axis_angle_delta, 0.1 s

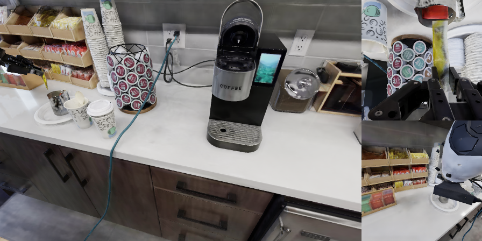R 571 187 198, 52 -62 -59, 77 64 0, 20. Camera 78 -567 478, 76 24 -61, 29 -96 0

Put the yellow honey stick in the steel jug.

position: 0.1 -0.3 -0.4; rotation: 0.85 0.36 0.39 0.1; gripper: 0.0
